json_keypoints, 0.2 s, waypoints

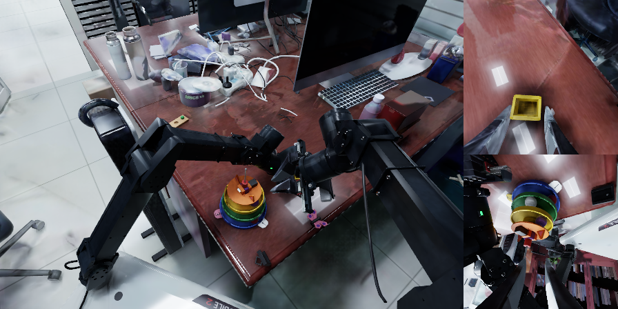R 298 -41 177, -9 64 -76, -95 -28 -12, 26. L 457 -78 17, 33 -67 -66, -89 -45 1, 46. Camera -43 -61 654, 61 24 -75, 36 -93 0
{"right": {"points": [308.8, -117.9, 268.6, 319.4, -34.9, 179.6, 276.0, -47.8, 174.1]}, "left": {"points": [417.4, 2.0, 97.1, 427.7, -93.0, 17.6, 486.3, -63.6, 17.1]}}

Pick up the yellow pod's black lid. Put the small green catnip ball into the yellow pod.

{"right": {"points": [286.3, -122.7, 247.1, 294.8, -44.8, 149.7, 233.1, -77.4, 143.4]}, "left": {"points": [408.1, 21.4, 118.7, 418.1, -74.5, 39.8, 477.9, -44.6, 39.4]}}
